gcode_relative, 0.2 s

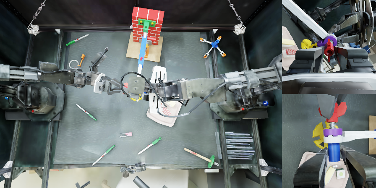R -7 -29 268, 22 48 -85, 98 -12 18, 17. L 0 34 259, -17 -98 -7, -47 2 89, 17. Camera -165 -10 877, 23 -1 -97, -1 -100 1

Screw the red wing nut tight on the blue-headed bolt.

T1 G91 G1 X0.0 Y0.0 Z0.0 A0.0 B0.0 C0.0 S0.0
T2 G91 G1 X0.4 Y0.1 Z-0.3 A-2.3 B-14.1 C-0.5 S0.0
